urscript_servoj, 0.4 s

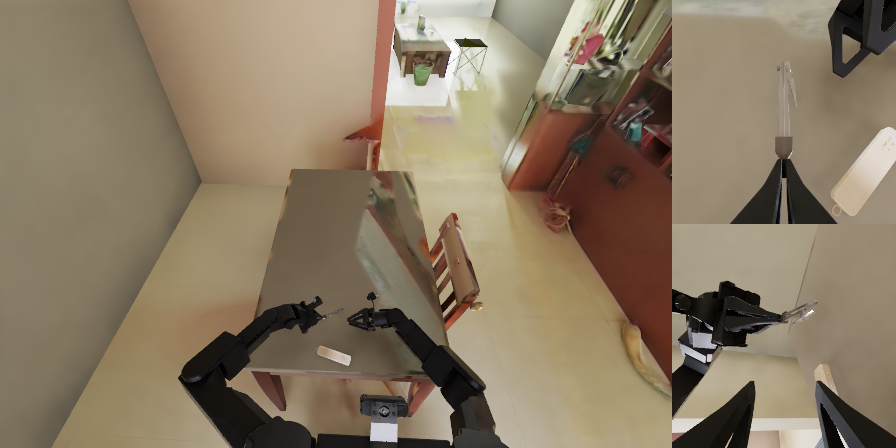R joints -42 14 54 -59 -116 15 57, 487 64 112, -6 99 -16, 24 -14 -96, 45. L joints 55 -49 -72 83 62 -28 -32, 494 189 110, 35 -62 -70, -87 -49 0, 3. Camera -79 79 1222, 70 5 -71, 6 -100 -1
servoj([-0.7387, 0.2394, 0.9428, -1.0221, -2.0285, 0.2699, 0.9917]) # right
rq_move(139) # right
servoj([0.9629, -0.8615, -1.2527, 1.4545, 1.0907, -0.4875, -0.5540]) # left
rq_move(247) # left

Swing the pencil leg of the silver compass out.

servoj([-0.6932, 0.1428, 0.8021, -0.8792, -2.1015, 0.2320, 0.9589]) # right
rq_move(137) # right
rq_move(255) # left
